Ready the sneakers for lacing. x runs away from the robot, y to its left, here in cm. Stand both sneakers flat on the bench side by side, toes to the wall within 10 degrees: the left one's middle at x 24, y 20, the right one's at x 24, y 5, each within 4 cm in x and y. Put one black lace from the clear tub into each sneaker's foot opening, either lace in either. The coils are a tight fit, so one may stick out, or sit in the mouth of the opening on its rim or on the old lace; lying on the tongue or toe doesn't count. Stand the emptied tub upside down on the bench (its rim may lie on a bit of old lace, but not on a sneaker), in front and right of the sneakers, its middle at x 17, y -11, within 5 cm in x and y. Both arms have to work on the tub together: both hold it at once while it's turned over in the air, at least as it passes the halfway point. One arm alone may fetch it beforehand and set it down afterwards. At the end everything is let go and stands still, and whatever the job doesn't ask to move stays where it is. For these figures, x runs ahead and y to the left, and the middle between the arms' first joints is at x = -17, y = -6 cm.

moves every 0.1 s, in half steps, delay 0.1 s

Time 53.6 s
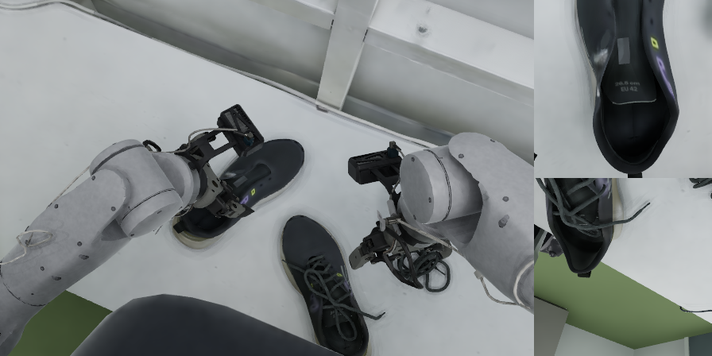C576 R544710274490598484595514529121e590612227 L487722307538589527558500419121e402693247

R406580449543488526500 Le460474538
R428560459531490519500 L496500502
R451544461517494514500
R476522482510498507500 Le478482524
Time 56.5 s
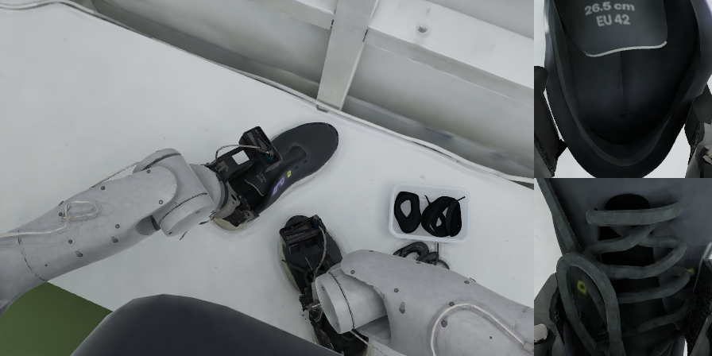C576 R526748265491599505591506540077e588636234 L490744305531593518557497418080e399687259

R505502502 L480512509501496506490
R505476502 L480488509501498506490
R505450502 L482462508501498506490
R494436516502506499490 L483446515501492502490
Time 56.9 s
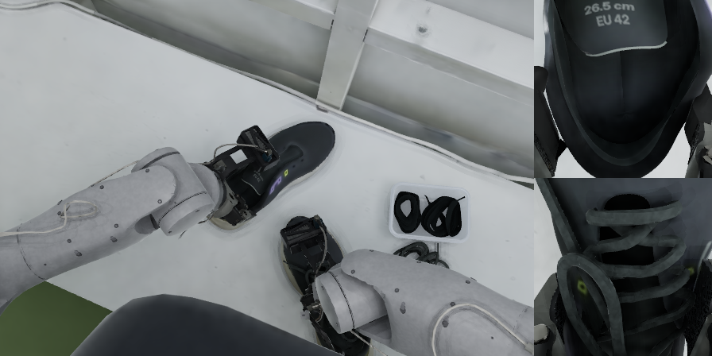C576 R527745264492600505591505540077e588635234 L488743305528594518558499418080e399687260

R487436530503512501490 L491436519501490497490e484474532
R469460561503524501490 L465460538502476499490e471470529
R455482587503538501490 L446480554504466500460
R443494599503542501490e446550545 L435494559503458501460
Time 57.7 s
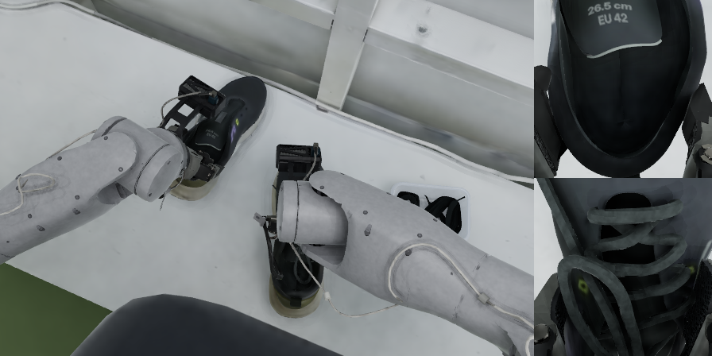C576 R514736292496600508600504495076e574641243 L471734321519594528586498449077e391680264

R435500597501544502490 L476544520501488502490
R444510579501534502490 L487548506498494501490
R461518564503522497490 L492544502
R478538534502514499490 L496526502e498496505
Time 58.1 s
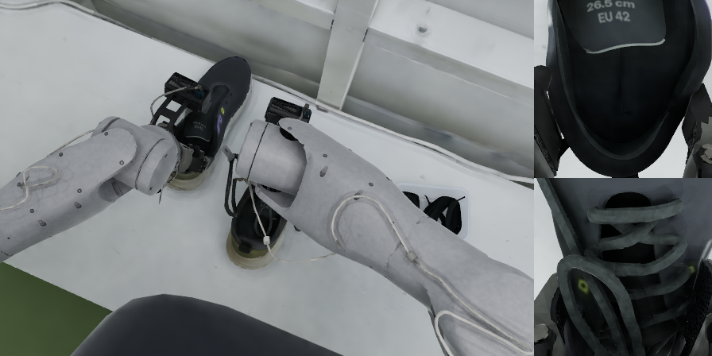C576 R504737309498600510594505467076e557645250 L467742324516594530590499456077e390680263

R484550514500506500490 L497512499e494490511
R492548502 L497508499
R496536500 L497506499
R496518500e486498502 L497506499
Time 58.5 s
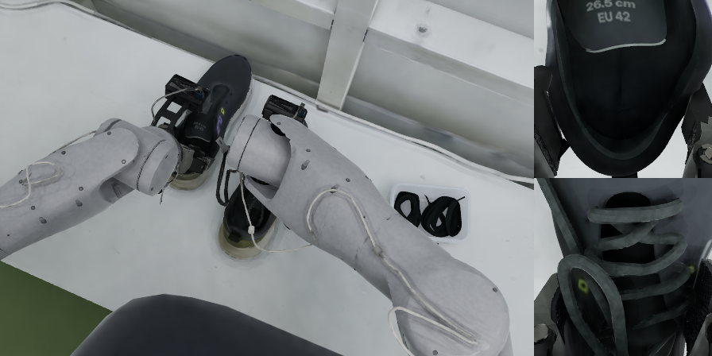C576 R502746312498600510593505463076e549650251 L467743324516594530590499456076e390679264

R498506501e491492504 L497506499
L497506499
L497506499
L497506499
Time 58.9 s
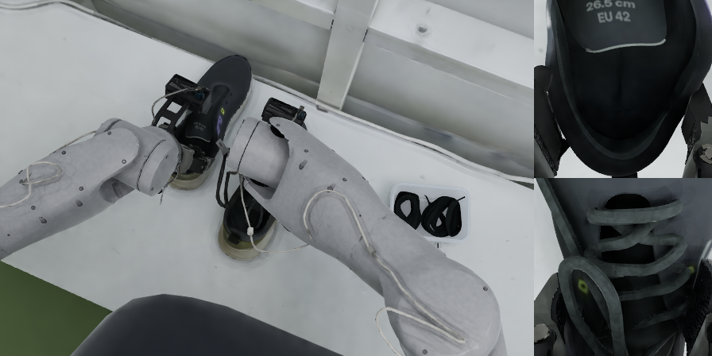C576 R501748312498600509593505463076e548650251 L467743324516594530590499456076e389679264

L497506499
L497506499
L497506499
L493492490
L490480483
L480482461
L473490446
L471502437
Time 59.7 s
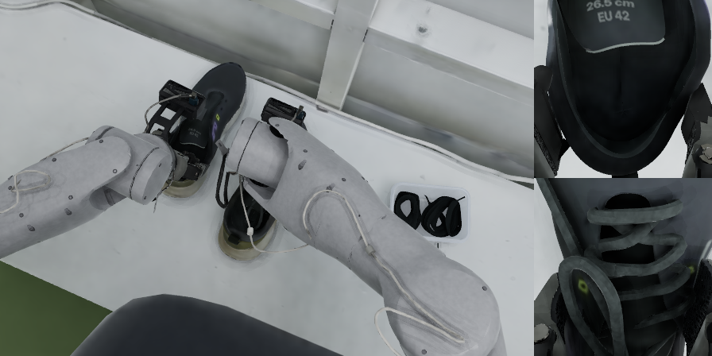C576 R501748312498600510593505463076e547650251 L465741319515594530590499456076e386677262

L471506438
L481514460
L488520479
L494514492
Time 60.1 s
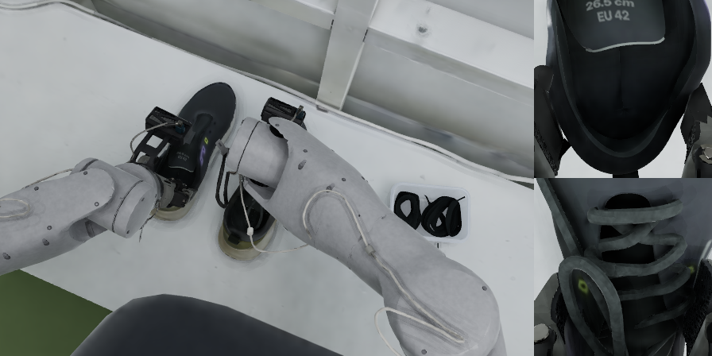C576 R501747312498600510593505463076e547650251 L460742310516594530590499456075e379675257

L496508495
L497504497
L497504497
L497504497
L498504496
L498504496
L498504496
R500498500500500500531 L499502498500500500538
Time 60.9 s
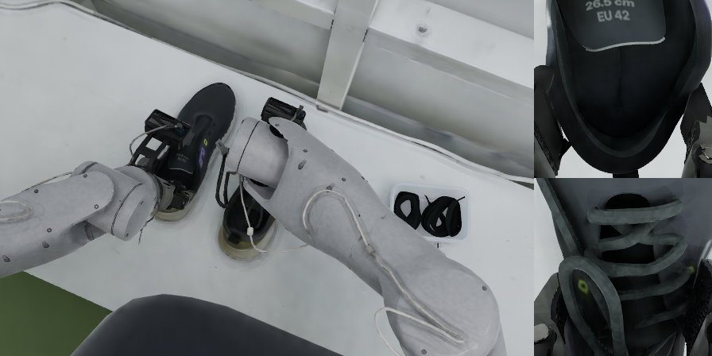C576 R501747312498600510593505463076e547650251 L460743309516594530590499456075e379675256

R500498500500500500531 L499502498500500500538
R500472500500500504526 L499476498500500496533
R501448497499500507508 L503444503500500491513
R507418501501500511500 L502414510503502488500
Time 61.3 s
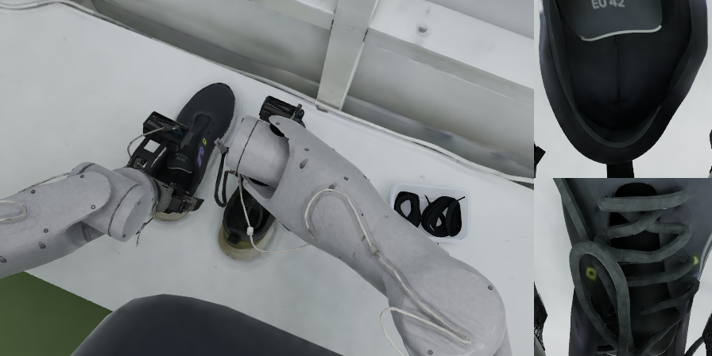C576 R500744312496599510593507464105e550648251 L460741308517594529590497456111e378674255

R511404499501500513500 L501400511504502485500
R544422495507496510500e576434487 L478412532507504486500e465462487
R575448491510492507500e586436476 L458430552508506490500e463460482
R622480483512488497500 L433450579510504493500
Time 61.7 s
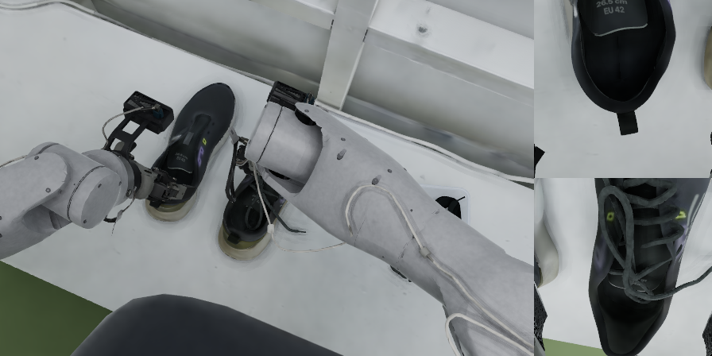C576 R504728311487598513593516467105e562638249 L457725311526592529588489453111e372667254

R640498479515486495500 L419462595511506495500
R647514476515486495495 L407470603512504497500
R647520474514488496495 L407470603512504497500
R644526473513488494473 L416472594510504498500
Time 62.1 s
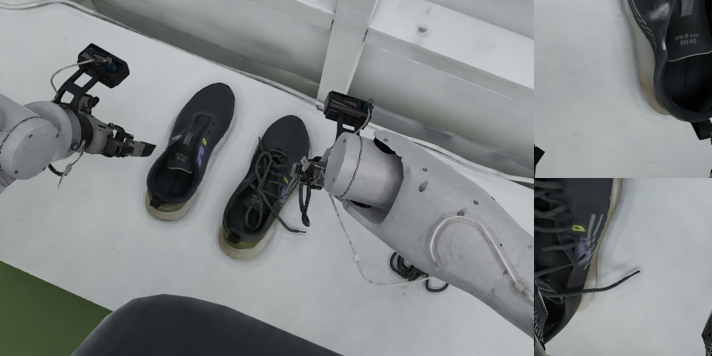C576 R528728308487597522596518480103e580631240 L442718328532589532584489448111e366660252

R641532472513488494475 L421472587510504498500
R639536471514488496461e570518423 L444478566508502498500e503500505
R637538472514488496474e563526422 L459482550506500499500e505504506
R600546473506494499476 L486488526
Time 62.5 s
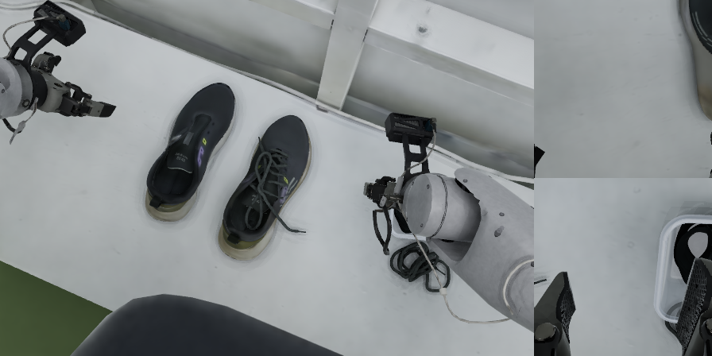C576 R554733305487594532599516495063e593630227 L428715342534587535583491445111e365657253

R570550479504498498489 L497490512
R533534487502498499494 L504492505
R515518489 L503492503
R504506494 L503492503
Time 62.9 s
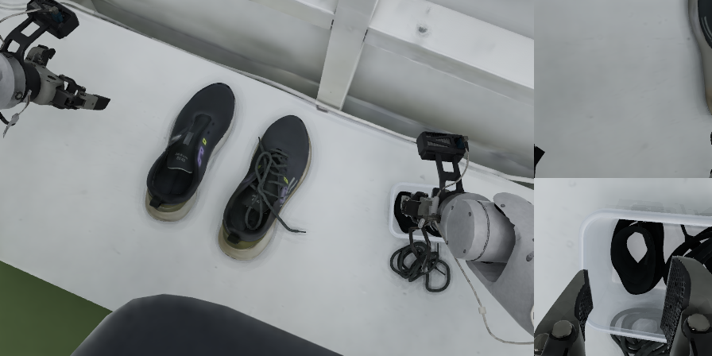C576 R566739302486593535599515498046e598634221 L426714344534587536583491445111e365657253

R504504494 L503492503
R504504494 L505494502
R503504497 L503496501
R503504497
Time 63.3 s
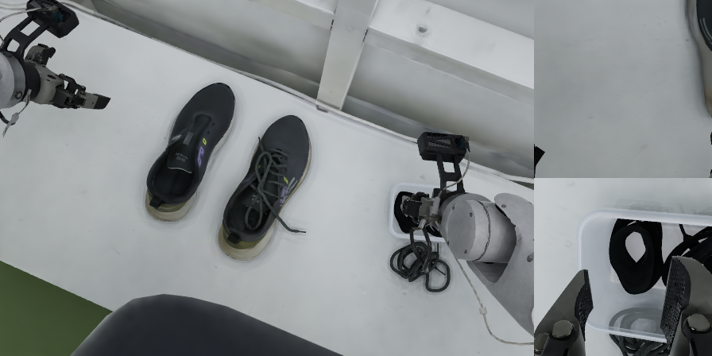C576 R566740302486593535599515498046e598634221 L427714345534587536583491445111e365657253

R501502497
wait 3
R499524498
R498546496
R496560495
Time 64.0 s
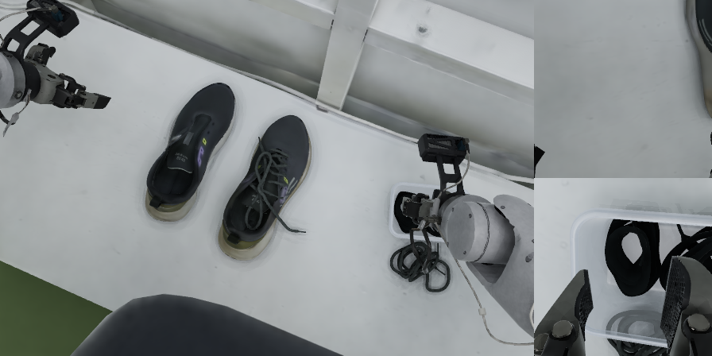C576 R566742302487593535599515497046e598635221 L427714345534587536583491444111e365657253

R495562498
R496548500
R495532498
R497518499498500496500
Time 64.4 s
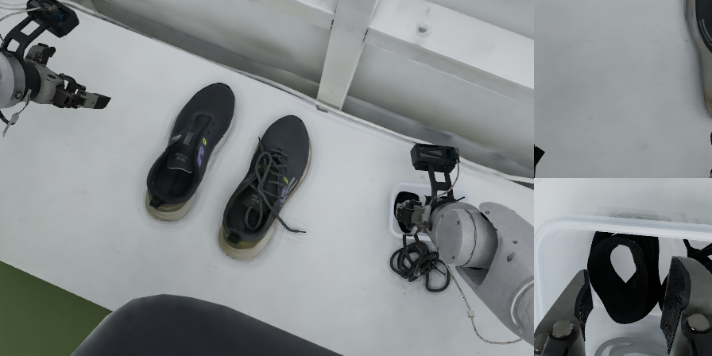C576 R566752302486593535599515498046e595641224 L427714345534587536583491444111e365657253

R504516498498502492500
R502512499499500487500e494512505
R502512495498498486500e494510505
R497510493498500492495
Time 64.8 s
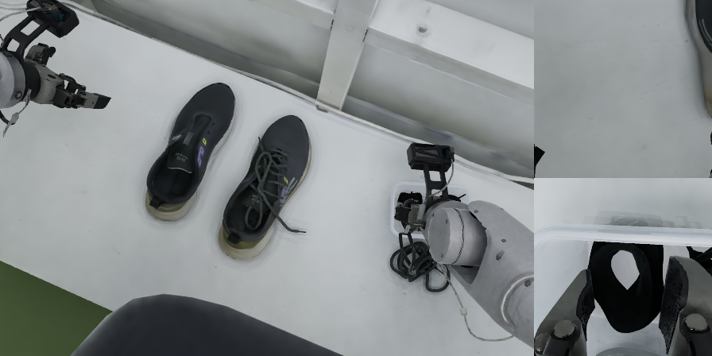C576 R567754302492593535599510497044e594643225 L427714345534587536583491444111e365657253

R497508493498500496495
R497508493498498501490
R495506494498498501490
R497506493498500501490
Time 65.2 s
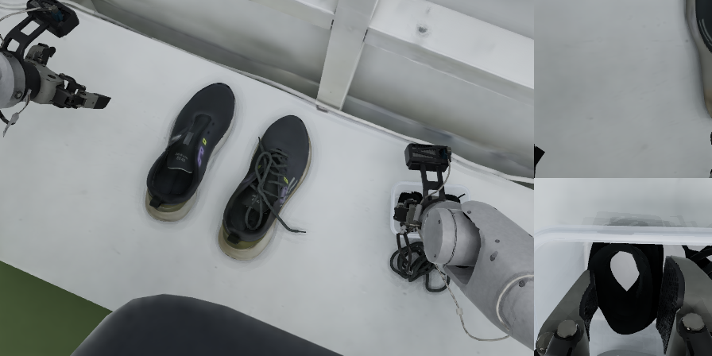C576 R567754302495593535600506497040e594643225 L427714345534587536583491444111e365657253

R497506493498500501495
R497506493498500501495
R497506493498500501495
R497506495498500501505
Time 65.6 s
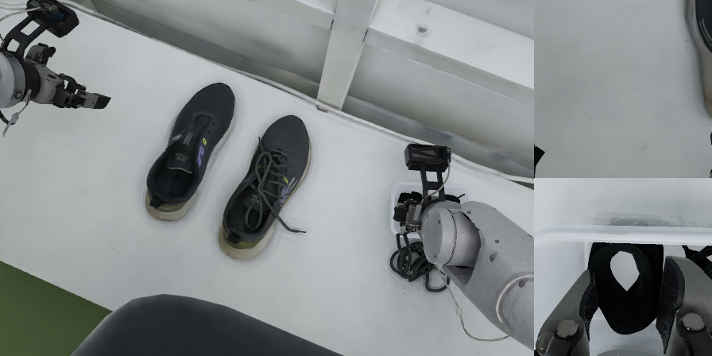C576 R567754302495593535600506497040e594642225 L427714345534587536583491444111e365657253

R497506495
R497480493
R497452493
R499424503
R501408511
R467414509501502502500
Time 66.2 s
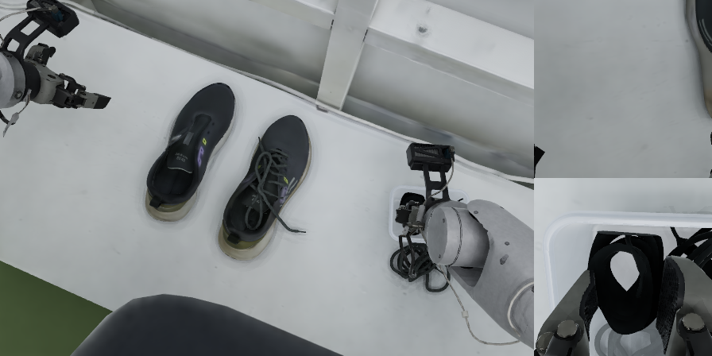C576 R566746300495594533600506497040e596638223 L427714345534587536583491444111e365657253

R435426508497504503500e499482503
R397440506495504504500e485498520
R375446507494504507500
R361456500493504508500
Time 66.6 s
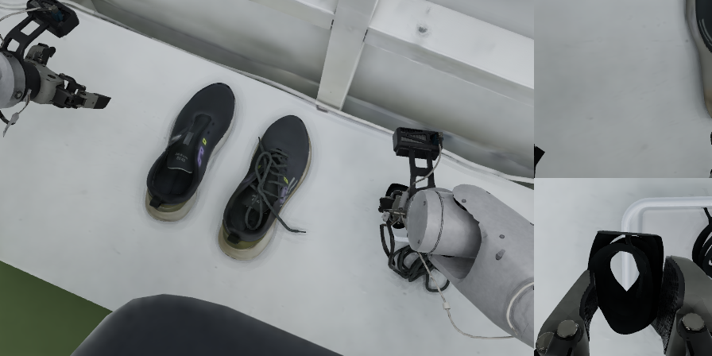C576 R554733300496595530599507491040e595634225 L427714345534587536583491444111e365657253

R364460501494504505500
R363470500494504505500
R366478501493504508500
R370484501493504508500
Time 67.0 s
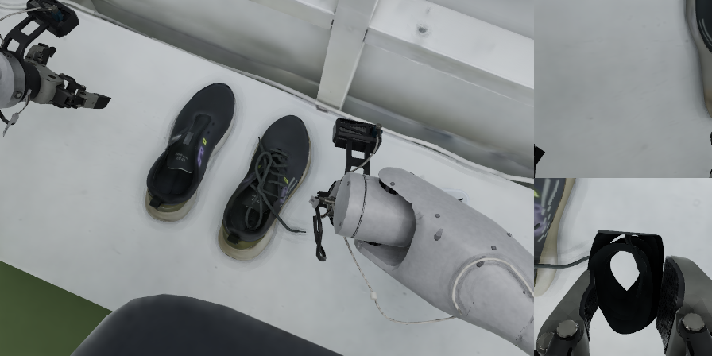C576 R529727299494597524598510485040e586635235 L427714345534587536583491444111e365657253

R373488502494504505500
R375492501494504505500
R384494501494504505500
R417492506
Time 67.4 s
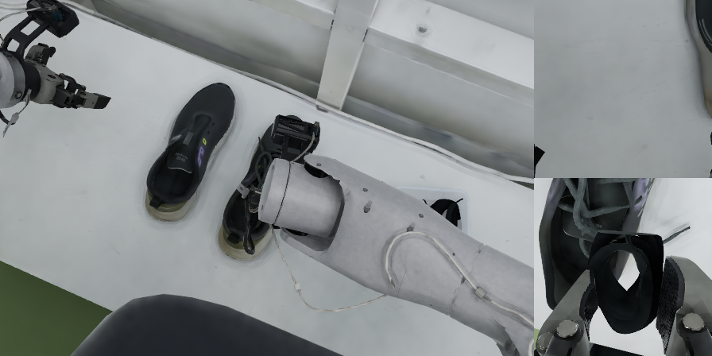C576 R504726298490598517597513479040e572636245 L427714345534587536583491444111e365657253

R441494505498500501500e444476526
R471496505
R491494509
R499496507
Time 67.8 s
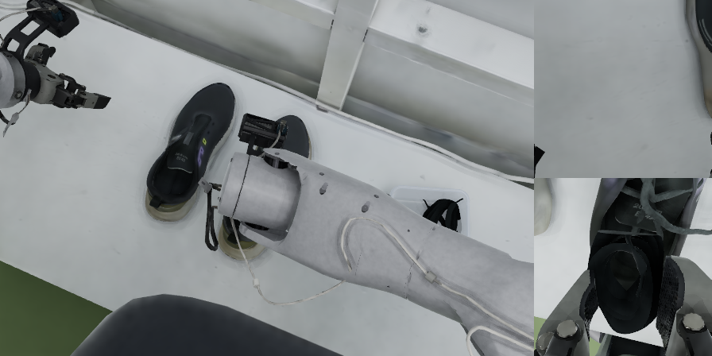C576 R495725298490598515597514478040e563633250 L427714345534587536583491444111e365657253

R498496505
R497496503
R497496503
R497496503
R497496503
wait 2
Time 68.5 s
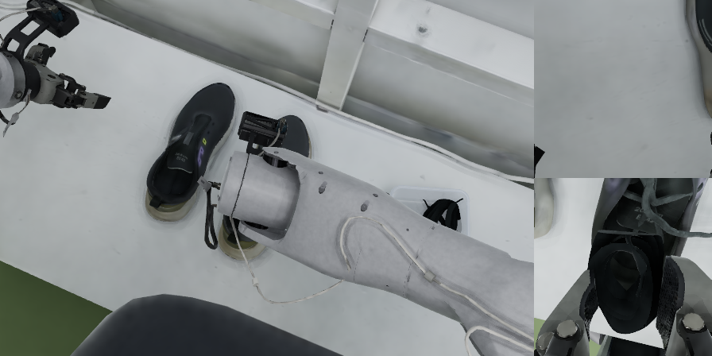C576 R495725299490598516597514479040e563633250 L427713345534587536583491444111e365657253

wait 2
R500522500
R502542499
R502554495
R502552495e479506507
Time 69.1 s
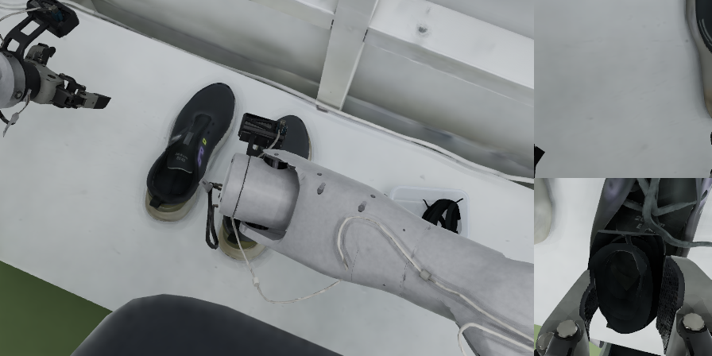C576 R494729299489598516597514479040e562634250 L427713345534587536583491444111e365657253

R501542497e477492508
R507530501
R504516500501500497514
R502508499501500497513
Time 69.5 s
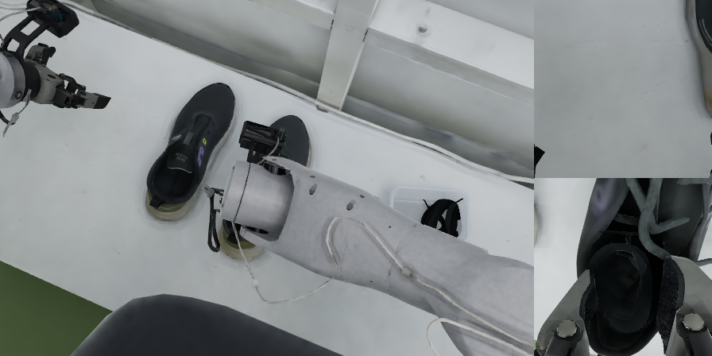C576 R494736299489598516597514478041e558635251 L427713345534587536583491444111e365657253

R501504497499500498509e486480504
R500504496e488480503
R508500503
R504500500
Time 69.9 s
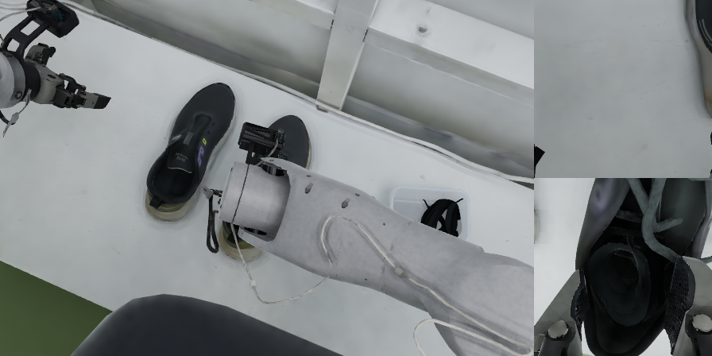C576 R494736299490598516597513478051e557633252 L427713345534587536583491444111e365657253

hold
hold
R502474499
R501444502
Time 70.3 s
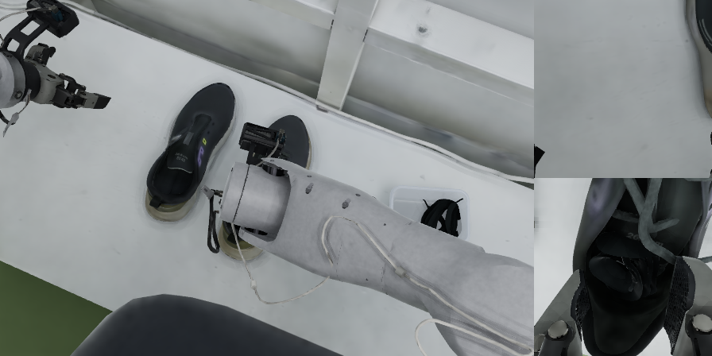C576 R494736298490598516597513478051e557632251 L427713345534587536583491444111e365657253

R520432504504500498500
R539436504505498496500e516422488
R586468500506496489500e526424481
R624492502509494481500
